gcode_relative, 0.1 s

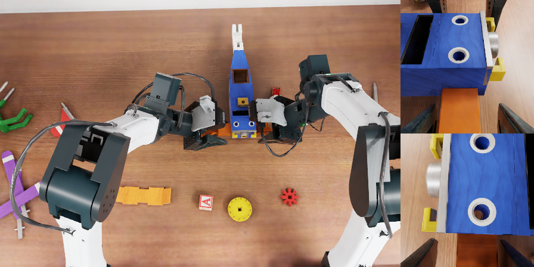R 348 -133 58, -1 60 -80, 100 1 -1, 49. L 351 -35 54, -1 -87 -50, -100 1 1, 50. Camera 24 20 904, 36 0 -93, -3 -100 -1

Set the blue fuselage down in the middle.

T1 G91 G1 X0.0 Y-2.0 Z4.2 A0.0 B0.0 C0.0 S49.6
T2 G91 G1 X0.0 Y0.0 Z0.0 A0.0 B0.0 C0.0 S50.5
